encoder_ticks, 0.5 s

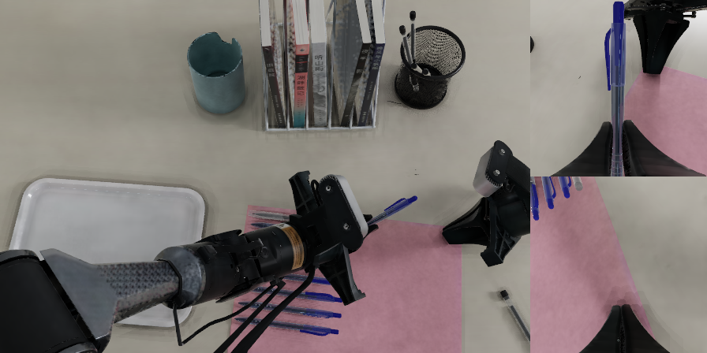R joints -18 119 -54 49 62 -110, 288 -240 14, -5 70 -72, 80 -40 -45, 0. L joints -54 112 -52 19 -23 -3, 275 -109 80, 40 -72 -56, -91 -39 -14, 7. Camera 3 -4 853, 40 2 -92, 1 -100 -2
1841,3406,1438,2611,2753,797,0,1436,3327,1452,2261,1787,2014,7

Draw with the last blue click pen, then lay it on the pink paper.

1844,3405,1438,2601,2738,802,0,1355,3219,1478,2213,2118,2140,0
